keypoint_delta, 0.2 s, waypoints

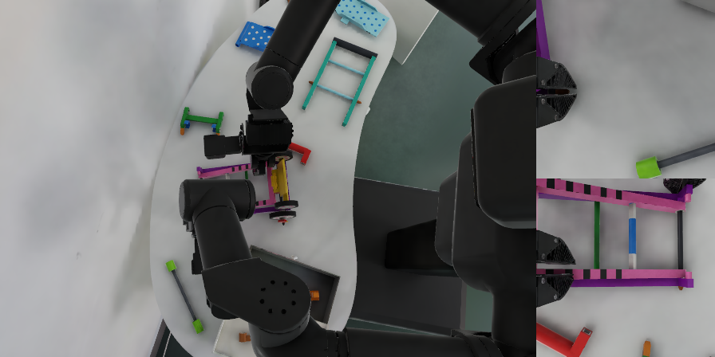R -29 888 255, -10 99 -2, -9 1 100, 12. L -172 945 103, -15 99 -2, -98 -15 -9, 8. Camera 963, 0 97 24, 100 0 0

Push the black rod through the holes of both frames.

R500500500499500512501500488 L499500509507501500492499499
